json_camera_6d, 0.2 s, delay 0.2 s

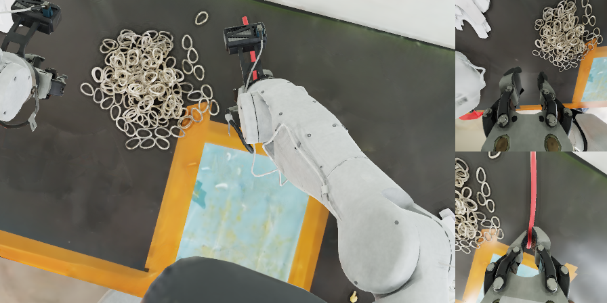R 52 -120 1276, -8 -28 96, 98 -18 3, 7. L -295 -122 1159, 10 -14 98, 95 32 -6, 30. Camera 1282, 0 -18 -98
{"right": {"position": [0.052, -0.120, 1.276], "rotation": [-0.164, -0.943, -0.289, 0.983, -0.180, 0.029], "gripper": 0.007}, "left": {"position": [-0.295, -0.122, 1.159], "rotation": [0.308, -0.937, -0.164, 0.946, 0.320, -0.056], "gripper": 0.030}}

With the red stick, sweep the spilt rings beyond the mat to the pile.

{"right": {"position": [0.036, -0.134, 1.300], "rotation": [-0.302, -0.907, -0.295, 0.941, -0.333, 0.059], "gripper": 0.002}, "left": {"position": [-0.295, -0.122, 1.159], "rotation": [0.307, -0.937, -0.165, 0.946, 0.319, -0.056], "gripper": 0.030}}
